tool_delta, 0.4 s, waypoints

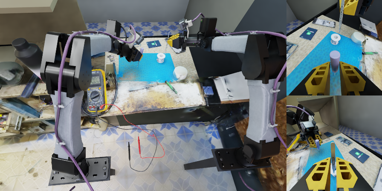R 154 450 605, -95 21 24, 28 17 95, 8. L -2 495 545, 75 57 34, 50 -15 -85, 17. Camera 584, 3 86 51, 100 -3 0

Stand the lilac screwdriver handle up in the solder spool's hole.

R509494499504504493493 L532477495499520518495
